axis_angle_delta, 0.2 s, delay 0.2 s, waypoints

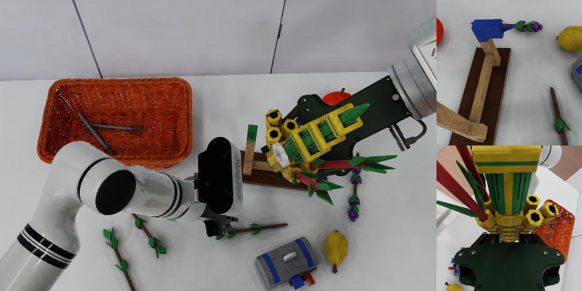R 320 -79 370, -12 74 -66, 83 43 34, 24. L 364 -32 87, 20 -47 -86, -97 0 -23, 19. Camera 110 -6 764, 50 -1 -87, -2 -100 0

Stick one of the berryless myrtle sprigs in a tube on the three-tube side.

right position: 0.0 0.0 0.0; rotation: 0.64 -0.33 0.69 0.2; gripper: 0.0
left position: -0.8 -2.1 -1.4; rotation: -0.22 0.88 0.43 13.2; gripper: 1.9
